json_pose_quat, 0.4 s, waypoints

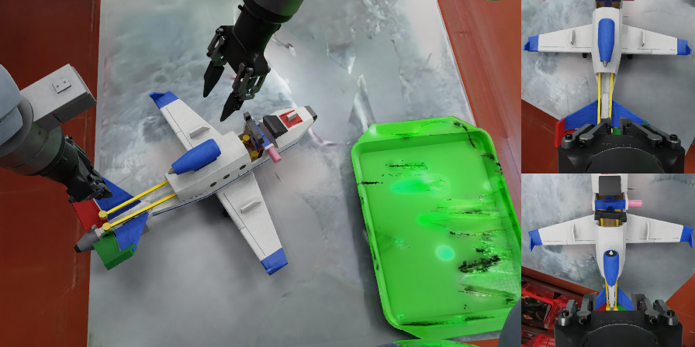R 499 -45 285, -8 49 -87, -99 -17 0, 48. L 444 150 245, 4 -16 -99, -98 -20 -1, 13. Camera 113 41 900, 38 -16 -91, -38 -92 0
{"right": {"position": [0.499, -0.045, 0.285], "rotation": [0.166, -0.738, 0.624, 0.198], "gripper": 0.048}, "left": {"position": [0.444, 0.150, 0.245], "rotation": [0.050, 0.773, -0.629, 0.067], "gripper": 0.013}}

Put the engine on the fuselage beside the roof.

{"done": true}
